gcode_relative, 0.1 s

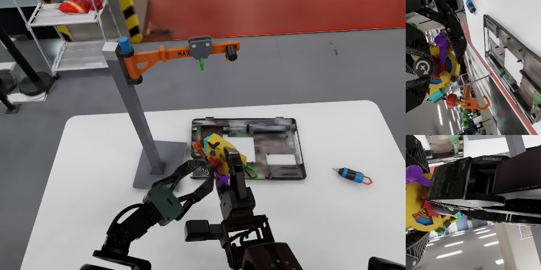R 509 -16 224, 97 21 -7, 12 -22 97, 80. L 457 21 239, 70 -67 -23, 71 62 35, 30. Camera 144 -2 845, 56 5 -82, 1 -100 -5

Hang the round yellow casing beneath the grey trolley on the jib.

T1 G91 G1 X0.2 Y-0.1 Z0.4 A0.0 B0.0 C0.0 S38.3
T2 G91 G1 X0.0 Y-0.1 Z0.4 A7.1 B-6.3 C-2.6 S0.0
